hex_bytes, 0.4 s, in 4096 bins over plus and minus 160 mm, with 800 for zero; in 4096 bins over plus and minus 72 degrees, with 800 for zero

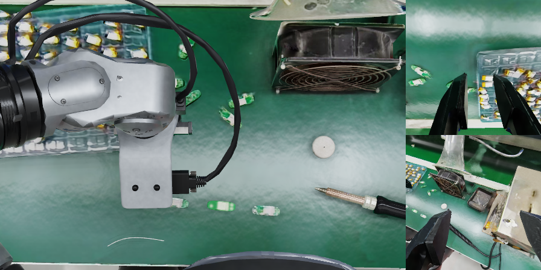R 317 487 46, -31 61 73, 93 5 36, 80. L -57 711 111, -1 100 1, -100 -1 -1, 29. Camera 753, 0 99 14, 100 0 0

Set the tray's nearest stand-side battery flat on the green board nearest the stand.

8008008008008008000007C783885B804806802A38
